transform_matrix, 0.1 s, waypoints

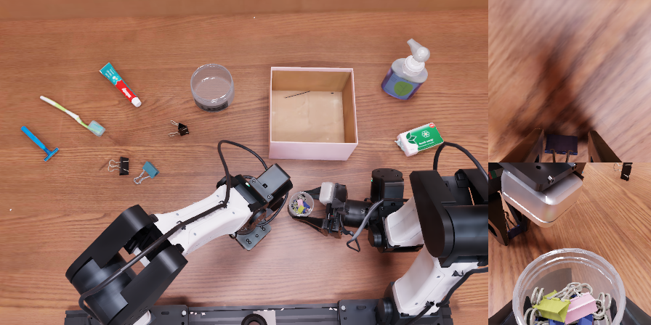R 229 -93 32, 24 92 -30, 97 -25 -1, 50. L 187 38 13, -1 1 -100, -74 -67 0, 30. Camera 25 32 908, 33 0 -94, -3 -100 -1
right matrix: 0.089 0.967 0.238 0.229 0.288 -0.254 0.923 -0.093 0.953 -0.013 -0.301 0.032; gripper: 0.050
left matrix: 0.673 -0.740 -0.011 0.187 -0.740 -0.673 0.009 0.038 -0.014 0.003 -1.000 0.013; gripper: 0.030

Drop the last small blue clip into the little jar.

right matrix: 0.090 0.967 0.240 0.228 0.287 -0.256 0.923 -0.092 0.954 -0.014 -0.300 0.032; gripper: 0.045
left matrix: 0.677 -0.736 -0.011 0.187 -0.736 -0.677 0.007 0.037 -0.013 0.003 -1.000 0.013; gripper: 0.024
